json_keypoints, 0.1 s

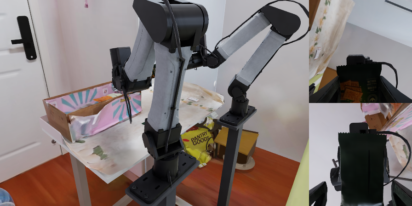R 243 -12 194, 39 92 -10, -36 5 -93, 79. L 280 7 175, 33 -94 -13, 37 0 93, 47. Camera -276 573 401, 62 -68 -40, -74 -67 -1
{"right": {"points": [196.3, -121.7, 206.2, 261.1, -14.6, 240.6, 225.4, -9.1, 148.3]}, "left": {"points": [241.1, 119.7, 190.9, 292.6, 7.3, 206.0, 267.7, 7.5, 143.8]}}

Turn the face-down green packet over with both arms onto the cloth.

{"right": {"points": [195.7, -123.5, 205.5, 260.0, -15.9, 239.8, 223.6, -10.9, 147.0]}, "left": {"points": [241.5, 121.7, 193.6, 292.4, 9.5, 207.5, 269.8, 9.4, 149.2]}}
